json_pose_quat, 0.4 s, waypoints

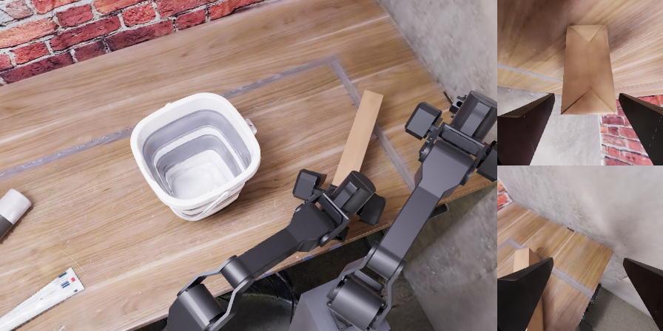R 174 -544 268, 39 -66 -64, -86 -51 -1, 86. L 236 -354 88, 55 -56 -62, 72 70 0, 79. Camera -144 37 1122, 43 -19 -88, -39 -92 0
{"right": {"position": [0.174, -0.544, 0.268], "rotation": [0.205, 0.785, -0.453, 0.368], "gripper": 0.086}, "left": {"position": [0.236, -0.354, 0.088], "rotation": [0.401, 0.349, 0.830, -0.170], "gripper": 0.079}}

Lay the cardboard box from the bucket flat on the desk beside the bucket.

{"left": {"position": [0.208, -0.326, 0.155], "rotation": [0.401, 0.352, 0.827, -0.174], "gripper": 0.080}}
